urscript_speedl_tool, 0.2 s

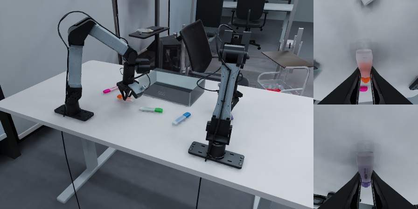R 335 587 996, -6 98 -18, 100 7 7, 24. L -161 583 1124, -15 98 9, -64 -3 -77, 24. Camera 616, 0 49 87, 100 1 0

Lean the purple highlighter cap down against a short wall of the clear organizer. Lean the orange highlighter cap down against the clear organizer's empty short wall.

speedl(in_tool([0.181, -0.029, -0.049, 0.33, 0.81, -0.85]), a=5) # right
rq_move(226) # right
speedl(in_tool([-0.205, -0.172, -0.085, 0.02, 1.07, -0.29]), a=5) # left
rq_move(226) # left
